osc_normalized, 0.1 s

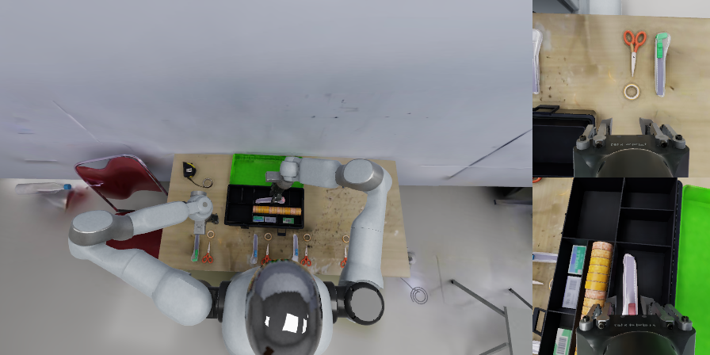R 433 4 92, -14 27 -95, 99 8 -12, 37. L 308 279 121, 0 0 -100, 0 100 0, 43. Camera 34 32 1465, 35 0 -94, 1 -100 0

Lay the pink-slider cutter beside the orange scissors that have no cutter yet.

[-0.005, 0.002, -0.008, 0.000, 0.000, 0.000, 0.27, 0.000, 0.000, 0.000, 0.000, 0.000, 0.000, 0.13]
